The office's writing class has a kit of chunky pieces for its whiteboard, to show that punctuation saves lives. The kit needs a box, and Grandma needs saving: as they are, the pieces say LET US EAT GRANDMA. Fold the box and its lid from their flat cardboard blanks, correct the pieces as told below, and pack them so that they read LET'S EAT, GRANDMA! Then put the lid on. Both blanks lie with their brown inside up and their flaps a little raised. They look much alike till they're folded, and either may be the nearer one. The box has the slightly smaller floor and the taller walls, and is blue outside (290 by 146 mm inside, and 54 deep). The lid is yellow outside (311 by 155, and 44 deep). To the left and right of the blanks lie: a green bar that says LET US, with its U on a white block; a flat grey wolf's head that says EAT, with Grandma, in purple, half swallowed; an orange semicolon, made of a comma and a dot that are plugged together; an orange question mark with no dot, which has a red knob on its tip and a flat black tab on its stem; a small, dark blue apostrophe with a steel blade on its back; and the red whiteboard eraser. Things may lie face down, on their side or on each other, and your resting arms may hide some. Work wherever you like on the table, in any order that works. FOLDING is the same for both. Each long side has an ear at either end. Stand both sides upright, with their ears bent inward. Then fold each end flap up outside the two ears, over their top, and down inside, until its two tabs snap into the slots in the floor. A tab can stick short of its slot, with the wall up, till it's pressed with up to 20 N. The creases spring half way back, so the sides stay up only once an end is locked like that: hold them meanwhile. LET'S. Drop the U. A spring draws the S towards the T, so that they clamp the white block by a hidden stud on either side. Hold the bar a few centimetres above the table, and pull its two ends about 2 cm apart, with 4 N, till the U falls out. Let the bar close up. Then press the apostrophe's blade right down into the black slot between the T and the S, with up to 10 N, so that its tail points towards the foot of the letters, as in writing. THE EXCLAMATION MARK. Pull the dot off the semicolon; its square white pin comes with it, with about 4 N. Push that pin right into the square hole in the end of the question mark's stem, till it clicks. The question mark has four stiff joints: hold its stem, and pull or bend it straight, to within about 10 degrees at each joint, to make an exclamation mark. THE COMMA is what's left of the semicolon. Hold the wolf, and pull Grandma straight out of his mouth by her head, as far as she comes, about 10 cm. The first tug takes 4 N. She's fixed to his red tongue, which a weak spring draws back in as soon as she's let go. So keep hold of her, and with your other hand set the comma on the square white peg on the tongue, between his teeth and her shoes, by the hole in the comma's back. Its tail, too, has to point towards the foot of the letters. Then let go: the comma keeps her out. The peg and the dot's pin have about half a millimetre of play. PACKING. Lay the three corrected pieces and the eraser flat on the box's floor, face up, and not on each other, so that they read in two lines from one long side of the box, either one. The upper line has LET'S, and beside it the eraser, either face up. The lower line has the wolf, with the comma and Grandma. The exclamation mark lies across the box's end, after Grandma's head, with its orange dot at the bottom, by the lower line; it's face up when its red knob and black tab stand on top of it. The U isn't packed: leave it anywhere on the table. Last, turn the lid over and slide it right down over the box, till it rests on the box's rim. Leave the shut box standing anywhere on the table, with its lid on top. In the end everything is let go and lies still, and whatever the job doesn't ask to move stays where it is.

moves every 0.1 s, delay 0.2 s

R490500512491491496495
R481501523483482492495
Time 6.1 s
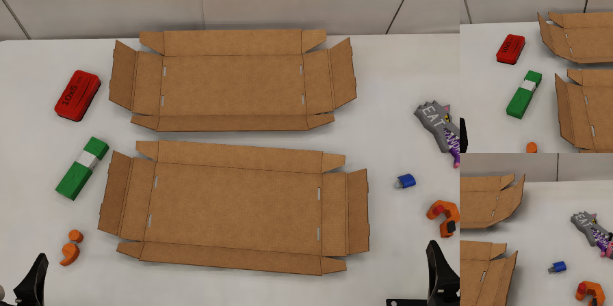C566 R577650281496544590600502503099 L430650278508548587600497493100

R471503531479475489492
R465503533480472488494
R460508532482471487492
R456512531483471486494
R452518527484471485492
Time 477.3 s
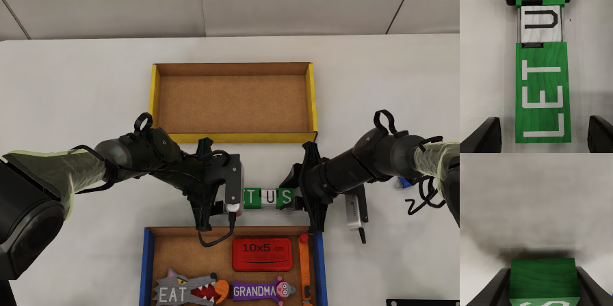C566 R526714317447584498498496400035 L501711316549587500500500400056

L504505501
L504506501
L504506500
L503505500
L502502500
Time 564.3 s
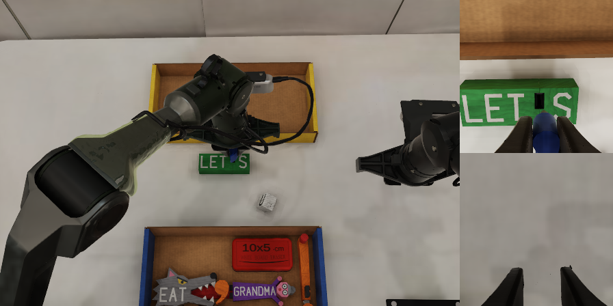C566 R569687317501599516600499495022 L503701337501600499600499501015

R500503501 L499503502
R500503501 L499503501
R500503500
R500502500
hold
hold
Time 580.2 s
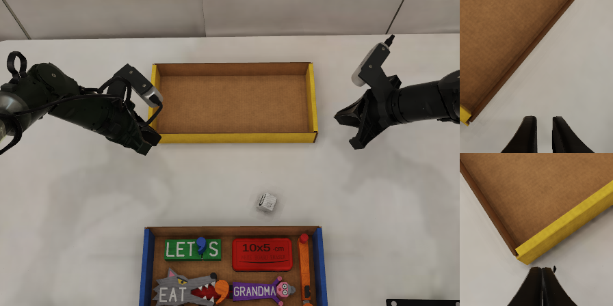C566 R551697356440573531552507585000 L462692345558581514556473421010

R502526544503501502500 L458507544530505499490
R501517529503501502500 L469514543520502500500
R500504517502501502500 L478521542510501500500
R499494510502501501500 L488530541503499499500
R499491508503501501500 L496536538
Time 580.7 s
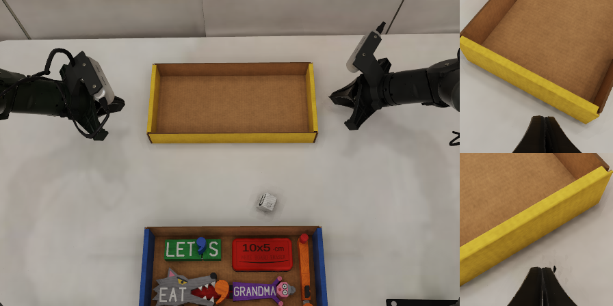C566 R552707367439573532552506585000 L448696362560573533550498414000

R499492506 L500527524
R499493505 L501515512
R499492505 L501505504
R499492504 L501502503
R499492504 L502502502
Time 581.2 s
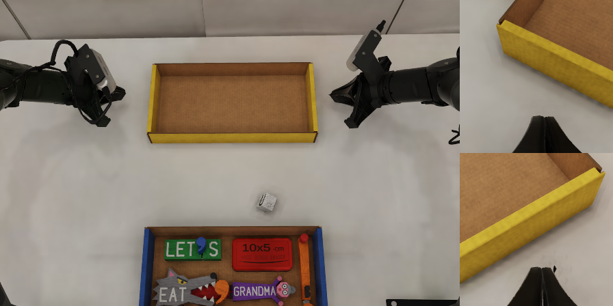C566 R552707368440573533552505585000 L447704369561572533550497414000

R499492504 L502502502
R499493504 L502502501
R499492504 L501502502
R499493504 L502502501
R499493504 L502502501
R499493504 L502502501
R499493504 L502502501
R498493504 L502502501
R498493504 L501502501
R499493504 L500503501
R499493504 L500502500
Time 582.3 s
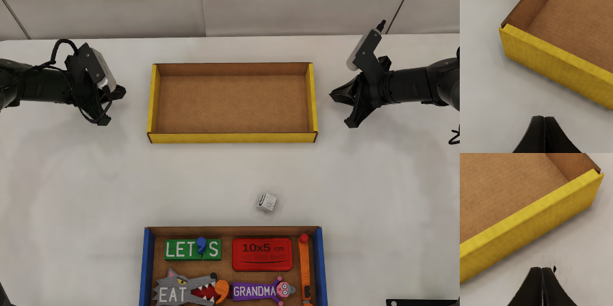C566 R552707368440572533552505585000 L447704370561572534551497414000

R499493504
R499493504
R499493504
R492503504 L516511501
R484514504 L531521501
R479514503 L535519499
R477511500 L530513497
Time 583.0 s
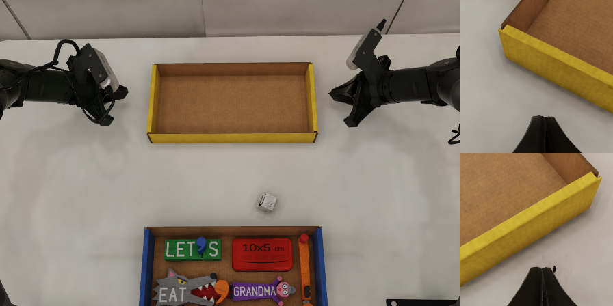C566 R551707369439571535553504585000 L451706371561572534551498414000

R478505498 L522505498
R479503497 L519502499
R486504497 L513502498
R488503495498499502500 L510501496
R488503493497498503500 L510501494498501498500
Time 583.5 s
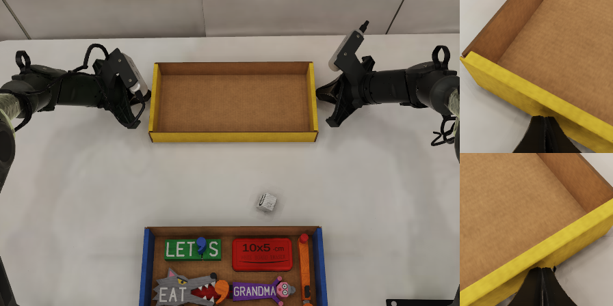C566 R545709371441572537554501584000 L459710372559572536552500415000

R488502492497498503500 L510500493497502498500
R488502492497498503500 L510500493497502498500
R488502492497498502500 L510500493498502498500
R487490487491502509500 L511487488491498492500
R487476482485506516500 L511475482485494485500
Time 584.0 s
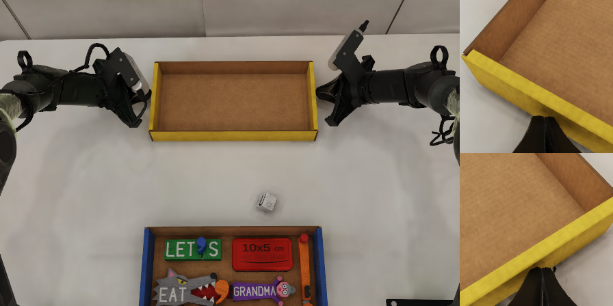C566 R545709371441572538555501584000 L459710372559572536553499415000

R487474477479508522500 L512472478479492479500
R486475475477507524500 L512473476478492477500
R486481473476507524500 L512478475477492477500
R486483473476507523500 L512479475476492477500
R486482473474508521500 L512478477474490478500
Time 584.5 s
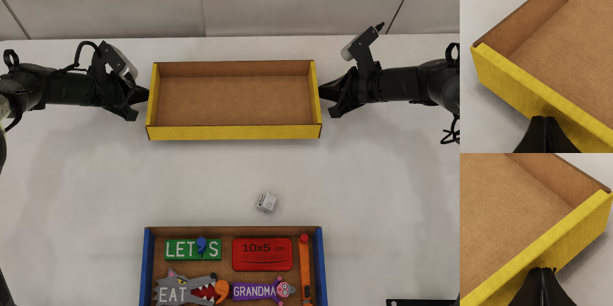C566 R545702366430564531563536569000 L460703366570565529561465429000

R486480475473510520500 L512478477473489481500
R486480475471512517500 L512478477472487484500
R486481474470513514500 L512479476471487486500
R486484473469513512500 L512481476470486488500
R487486472469512512500 L511482476469486488500
